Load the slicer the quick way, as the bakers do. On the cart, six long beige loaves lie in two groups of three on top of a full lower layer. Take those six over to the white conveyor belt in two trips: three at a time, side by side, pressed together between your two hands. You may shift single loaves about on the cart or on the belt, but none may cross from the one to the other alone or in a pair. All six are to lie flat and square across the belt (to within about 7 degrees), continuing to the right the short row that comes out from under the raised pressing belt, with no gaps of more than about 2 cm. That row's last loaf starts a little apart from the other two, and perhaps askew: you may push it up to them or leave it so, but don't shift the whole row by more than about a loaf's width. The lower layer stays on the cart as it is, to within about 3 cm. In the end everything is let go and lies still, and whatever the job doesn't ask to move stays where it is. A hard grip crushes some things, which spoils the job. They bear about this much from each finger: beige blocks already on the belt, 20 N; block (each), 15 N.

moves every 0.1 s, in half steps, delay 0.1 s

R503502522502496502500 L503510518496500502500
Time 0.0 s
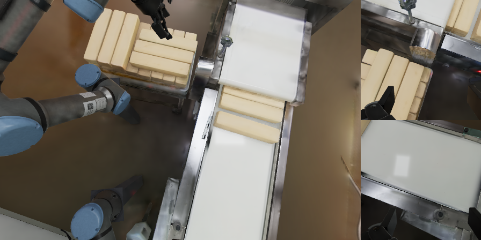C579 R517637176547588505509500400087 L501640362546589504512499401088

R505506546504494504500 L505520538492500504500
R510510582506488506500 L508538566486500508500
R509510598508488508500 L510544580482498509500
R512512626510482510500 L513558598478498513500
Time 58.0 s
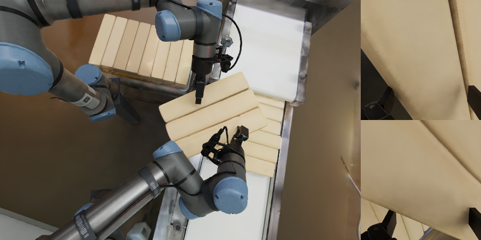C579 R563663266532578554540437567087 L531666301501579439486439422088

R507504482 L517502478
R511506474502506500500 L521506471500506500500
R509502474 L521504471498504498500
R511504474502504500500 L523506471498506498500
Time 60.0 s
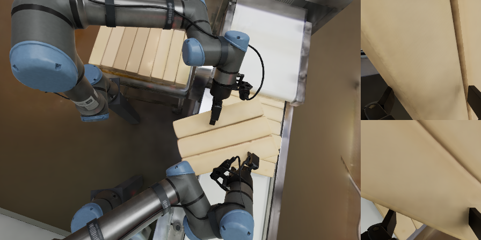C579 R573670243539578549548437561087 L545673283494579439476440424088

R509506474 L521504469498506500500
R509504476502504500500 L519506471
R511504474 L521504469498506498500
R511504474502504498500 L517506468500506500500
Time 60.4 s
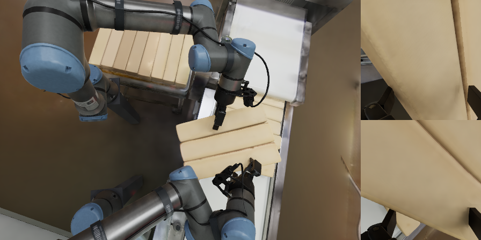C579 R576671237541578548550437559087 L549674277491579439474440425088

R509506472500504498500 L519506467498506500500
R504504484 L513504478
R504504484 L513504476498504498500
R507506482502502500500 L513502474
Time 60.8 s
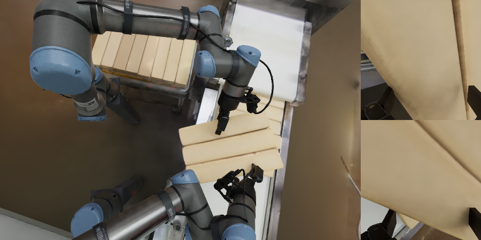C579 R578673233543577547551437558087 L552676273490579440472439426088

R509506474502504500500 L517506466500506498500
R507506474 L517506468
R507506474502504500500 L519508469498506500500
R507508474 L517508468498506500500
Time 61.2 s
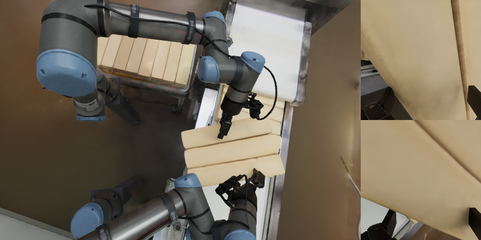C579 R579674227544577546553437557087 L555677269488579440470440426088

R509508474502504500500 L519506467498506500500
R509508474502504500500 L515506466
R504504484 L511504476500504500500
R504504484 L511504476
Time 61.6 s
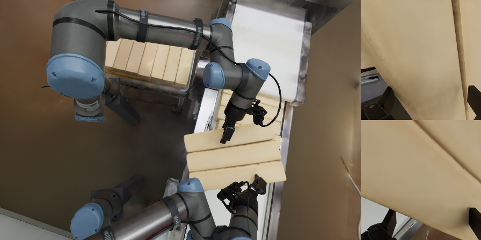C579 R581676223545577545554437555087 L557679265487579440468439427088

R503504482500502500500 L513504474498506498500
R505508474500504500500 L515508466
R507508474 L515508466498506500500
R507508474502504498500 L515506464
